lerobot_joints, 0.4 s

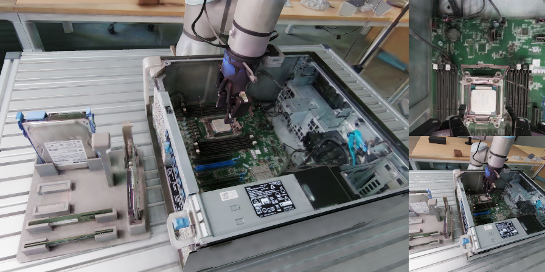R joints 62 -104 142 -131 -92 62, 335 -33 82, 0 0 -100, 100 0 0, 52. Camera 724 -273 496, -59 30 -75, 29 95 15
{"j1.pos": 61.8, "j2.pos": -104.2, "j3.pos": 142.0, "j4.pos": -130.8, "j5.pos": -91.7, "j6.pos": 61.7, "grip.pos": 60}

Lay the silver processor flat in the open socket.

{"j1.pos": 61.6, "j2.pos": -105.5, "j3.pos": 141.3, "j4.pos": -128.7, "j5.pos": -91.7, "j6.pos": 61.5, "grip.pos": 59}
